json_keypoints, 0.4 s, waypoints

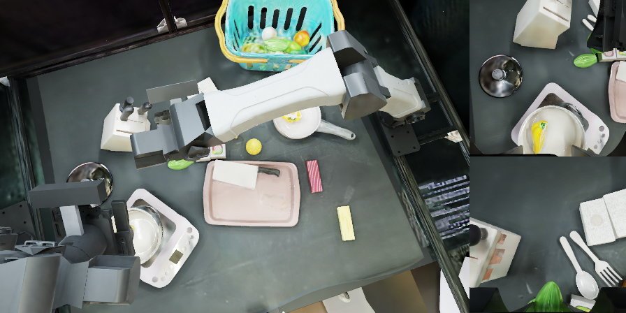R 89 54 59, 51 15 -85, -3 -98 -19, 32. L -59 211 153, 46 -13 -88, -27 -96 0, 60. Camera -116 -4 723, 21 -8 -97, -34 -94 0
{"right": {"points": [28.4, 35.4, 161.2, 90.0, 79.2, 64.4, 88.6, 28.0, 54.4]}, "left": {"points": [-114.6, 226.5, 258.3, -69.9, 172.4, 153.2, -48.7, 249.3, 152.8]}}

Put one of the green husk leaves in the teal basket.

{"right": {"points": [47.4, -7.4, 213.6, 103.9, 40.7, 117.0, 108.3, 0.2, 108.4]}, "left": {"points": [-99.7, 175.2, 241.6, -54.0, 115.6, 139.9, -27.1, 190.4, 139.2]}}
